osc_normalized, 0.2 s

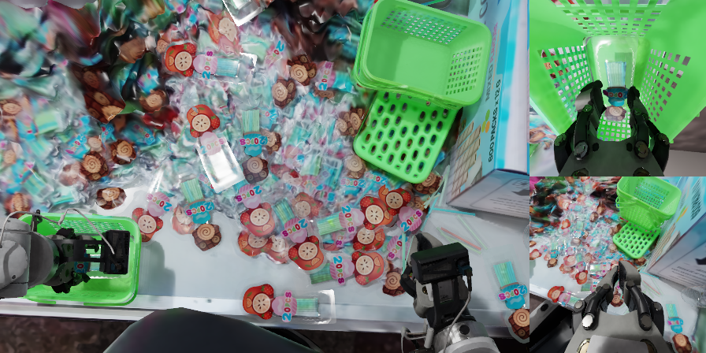R 377 -165 193, 75 52 -41, 57 -82 0, 0. L 162 328 40, 13 -14 -98, -93 -36 -7, 39. Camera 194 6 1129, 20 8 -98, 37 -93 0

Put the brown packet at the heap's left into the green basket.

[0.000, 0.000, 0.000, 0.000, 0.000, 0.000, 1.00, 0.007, 0.004, 0.001, 0.006, 0.003, -0.001, 0.16]
